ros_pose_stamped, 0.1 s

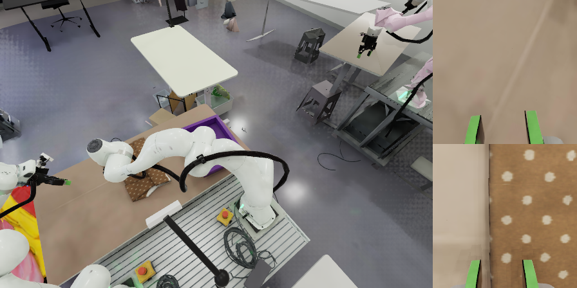R 536 141 40, 15 0 -99, 0 -100 0, 35. L 585 380 129, -4 -49 -87, -80 -51 32, 35. Camera -212 -10 1081, 47 -33 -82, -57 -82 0
right_pose: {position: {x: 0.5360, y: 0.1413, z: 0.0401}, orientation: {x: 0.997, y: 0.002, z: 0.074, w: 0.002}}
right_gripper: {position: 0.0354}
left_pose: {position: {x: 0.5847, y: 0.3796, z: 0.1287}, orientation: {x: 0.862, y: -0.439, z: 0.096, w: 0.234}}
left_gripper: {position: 0.0352}

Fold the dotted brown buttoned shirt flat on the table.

right_pose: {position: {x: 0.5369, y: 0.1420, z: 0.0397}, orientation: {x: 0.997, y: 0.003, z: 0.075, w: 0.002}}
right_gripper: {position: 0.0346}
left_pose: {position: {x: 0.5844, y: 0.3795, z: 0.1289}, orientation: {x: 0.862, y: -0.439, z: 0.096, w: 0.234}}
left_gripper: {position: 0.0350}
